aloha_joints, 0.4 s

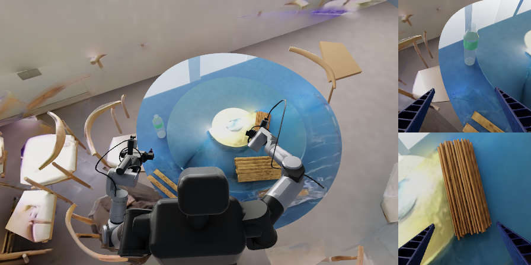R joints -66 -62 74 -72 -50 48 -16, 562 -413 71, 56 -28 -78, -46 -89 -1, 103. L joints -8 29 16 -138 33 83 81, 440 285 230, 82 -11 -56, -14 -99 0, 103. Camera -129 -11 1348, 50 -2 -86, -5 -100 -1
[-0.135, 0.515, 0.282, -2.412, 0.575, 1.442, 1.421, 1.00, -1.152, -1.087, 1.289, -1.250, -0.868, 0.841, -0.285, 0.99]

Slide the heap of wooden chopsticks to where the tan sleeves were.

[-0.135, 0.515, 0.282, -2.412, 0.575, 1.442, 1.421, 1.00, -1.132, -1.085, 1.299, -1.213, -0.846, 0.770, -0.321, 1.00]
